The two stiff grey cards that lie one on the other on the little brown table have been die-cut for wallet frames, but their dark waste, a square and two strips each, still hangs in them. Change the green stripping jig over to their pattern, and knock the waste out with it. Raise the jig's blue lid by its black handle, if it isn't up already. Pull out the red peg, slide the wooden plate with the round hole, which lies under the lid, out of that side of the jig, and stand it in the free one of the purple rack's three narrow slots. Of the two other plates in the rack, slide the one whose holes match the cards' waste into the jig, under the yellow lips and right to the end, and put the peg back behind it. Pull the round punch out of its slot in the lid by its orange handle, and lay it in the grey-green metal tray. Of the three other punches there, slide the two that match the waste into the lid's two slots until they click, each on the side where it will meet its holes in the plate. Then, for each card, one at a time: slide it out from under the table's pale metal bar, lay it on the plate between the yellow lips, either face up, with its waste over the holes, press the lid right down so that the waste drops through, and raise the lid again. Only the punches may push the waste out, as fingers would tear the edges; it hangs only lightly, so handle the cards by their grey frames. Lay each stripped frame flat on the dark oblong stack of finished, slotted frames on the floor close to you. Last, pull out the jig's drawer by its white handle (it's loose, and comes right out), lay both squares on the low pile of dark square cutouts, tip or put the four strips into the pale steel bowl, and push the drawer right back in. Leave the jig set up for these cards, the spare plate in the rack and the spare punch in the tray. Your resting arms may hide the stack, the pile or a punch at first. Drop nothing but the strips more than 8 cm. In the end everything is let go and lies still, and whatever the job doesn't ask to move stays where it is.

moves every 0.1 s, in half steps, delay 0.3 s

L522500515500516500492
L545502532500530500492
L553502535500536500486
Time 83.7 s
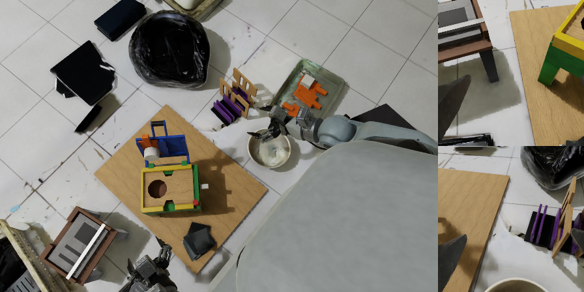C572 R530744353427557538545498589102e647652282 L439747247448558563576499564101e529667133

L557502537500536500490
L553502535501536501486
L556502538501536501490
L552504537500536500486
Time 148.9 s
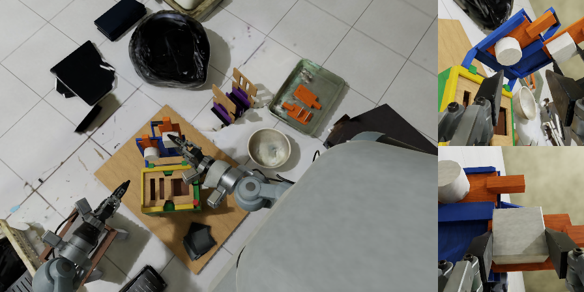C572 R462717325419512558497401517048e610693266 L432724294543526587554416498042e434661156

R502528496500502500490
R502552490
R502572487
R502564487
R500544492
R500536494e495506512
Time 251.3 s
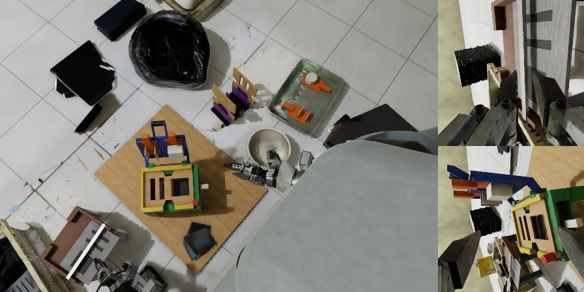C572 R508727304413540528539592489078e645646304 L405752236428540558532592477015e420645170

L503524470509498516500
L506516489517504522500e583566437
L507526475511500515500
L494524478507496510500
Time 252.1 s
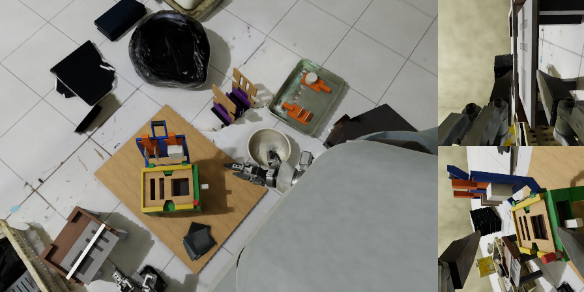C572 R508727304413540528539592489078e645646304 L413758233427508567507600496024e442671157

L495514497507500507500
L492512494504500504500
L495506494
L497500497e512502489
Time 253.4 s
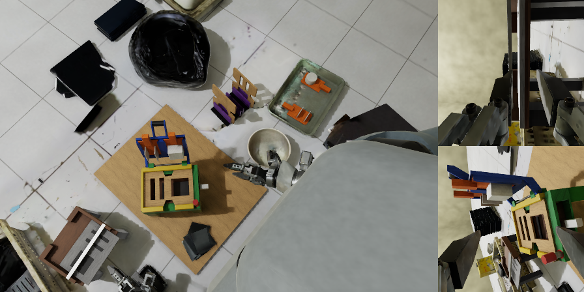C572 R508727304413540528539592489078e645646304 L408762232423500564500600500024e452679155

L486500502
L487500506
L487500509
L487500509e519506491
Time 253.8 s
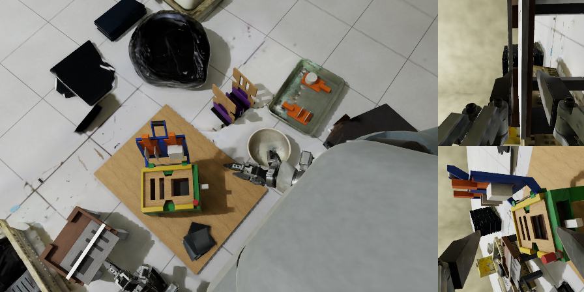C572 R508727304413540528539592489078e645646304 L405762235420500560501600500024e455681154

L490500507e525506486
L493500495500496500476
L497500497500498500476
L500502500500500500487
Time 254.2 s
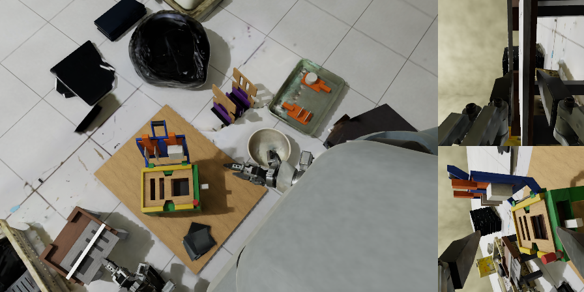C572 R508727304413540528539592489078e645646304 L403762237420500560500600500024e457681154

L500502500500500500495
L500500500500500500496
L500500500500500500495
L525500483500504500495
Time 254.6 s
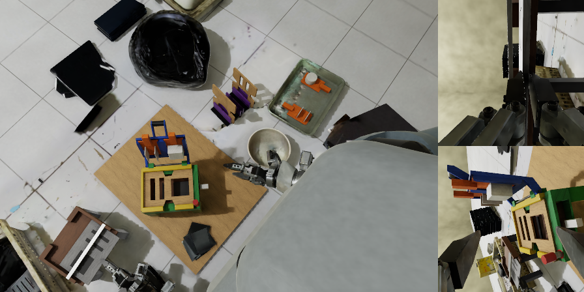C572 R508727304413540528539592489078e645646304 L403762237420500560500600500006e458681152

L549500464500506500495
L561504454499508499495
L561502454499510499495e538488458
L539500468500508500495e537492464
L529502466500504500495
L529498469500506500495
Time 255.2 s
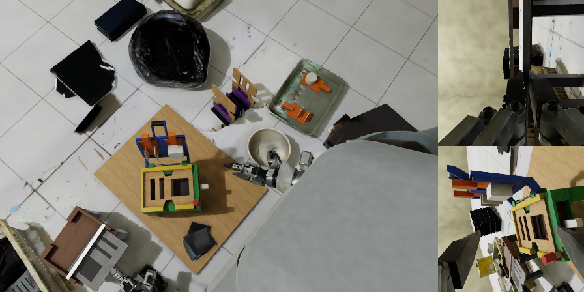C572 R508727304413540528539592489078e645646304 L413762230424500565500600500006e461680149

L530478468499510499495
L524458470500512500495e504454451
L522438477501514499495e503440444
L520430471502512496495
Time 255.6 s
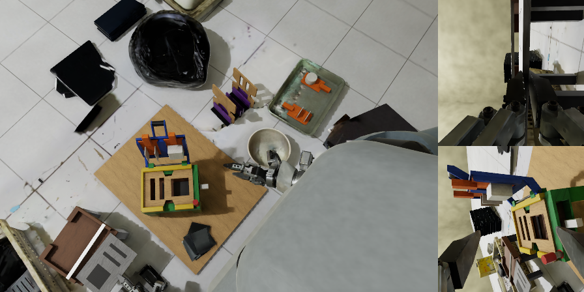C572 R508727304413540528539592489078e645646304 L419760223427501568501600500006e464675142

L518430490508510488495
L519438510514506477495
L520448525517504468495e492448473
L515454529517502466495e496452474
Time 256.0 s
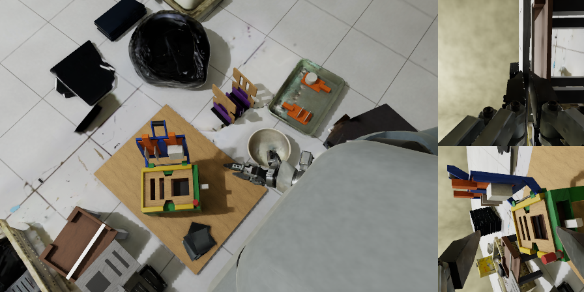C572 R508727304413540528539592489078e645646304 L423748218434502575504600501006e462664133

L511456530519500467495
L510456532519500467495
L512458532517500466495
L514458533517502466495
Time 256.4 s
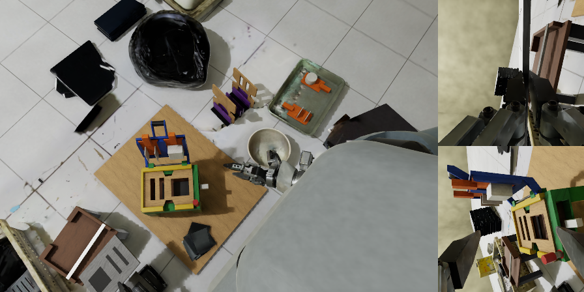C572 R508727304413540528539592489078e645646304 L426739223436508576528595513006e458653128

L514458533519502467495
L511458533519502467495e486462494
L511460533517502466495e486462496
L510458532516500467495
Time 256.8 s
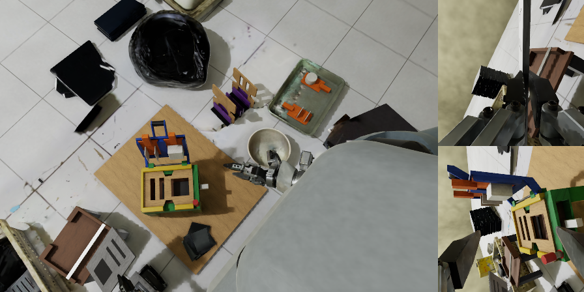C572 R508727304413540528539592489078e645646304 L428732229439515578551583524006e453645128

L512460532517500468495
L514462533519500467495
L512468532517502466495
L511470533519502467495
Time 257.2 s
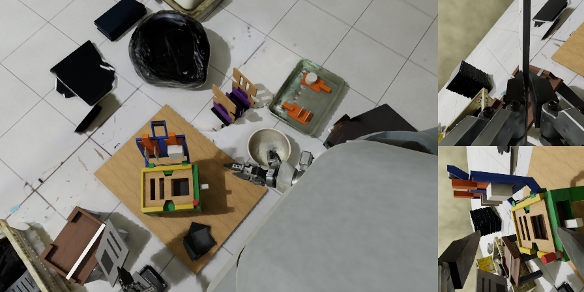C572 R508727304413540528539592489078e645646304 L429725235443520580570564533006e449637128

L506480522511502482495
L501488510
L499496501
L500496503
